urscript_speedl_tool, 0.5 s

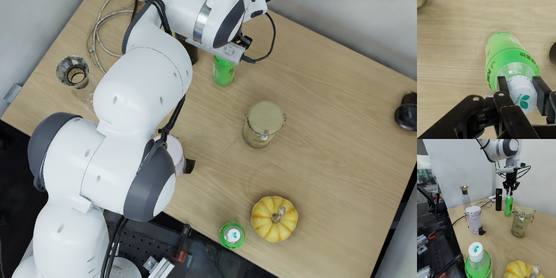R 45 1031 507, 0 100 -3, -89 1 45, 30. Camera 1230, 0 97 24, 100 0 0

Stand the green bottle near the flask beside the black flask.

speedl(in_tool([-0.001, 0.000, 0.000, 0.00, 0.00, 0.00]), a=5)
rq_move(254)
